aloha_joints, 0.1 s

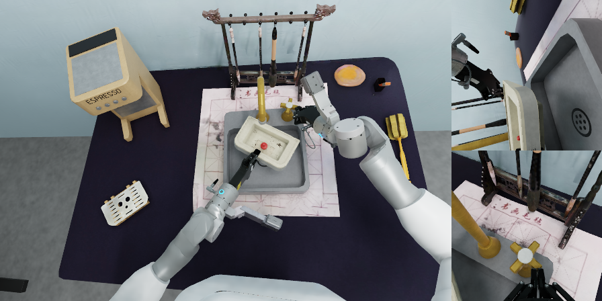R joints 35 35 -43 -97 59 49 -18, 559 -96 128, 66 36 -66, 48 -88 0, 0. L joints 12 29 35 -120 76 13 -20, 402 35 119, 83 -46 -31, -27 15 -95, 23. Camera 156 -4 860, 33 17 -93, 7 -99 -16
[0.202, 0.501, 0.612, -2.095, 1.322, 0.231, -0.346, 0.32, 0.607, 0.614, -0.744, -1.692, 1.025, 0.849, -0.316, 0.00]

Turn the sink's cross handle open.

[0.202, 0.501, 0.612, -2.095, 1.322, 0.231, -0.346, 0.00, 0.620, 0.611, -0.752, -1.672, 1.021, 0.846, -0.301, 0.00]
